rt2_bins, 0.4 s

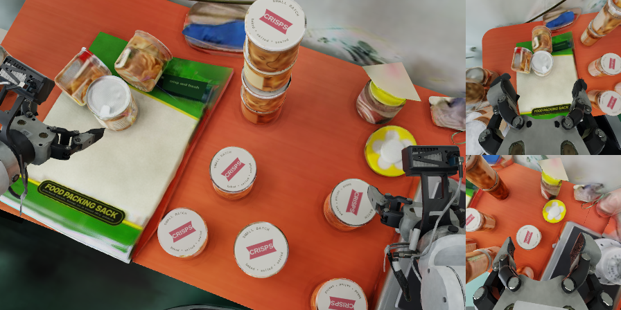R 439 -228 188, 68 14 -72, 20 -98 0, 110. L 452 320 203, 75 -25 -61, -31 -95 0, 110. Camera 230 9 936, 27 5 -96, 20 -98 0

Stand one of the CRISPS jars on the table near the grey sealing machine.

0 118 159 125 122 160 149 23 124 45 103 138 155 56 23
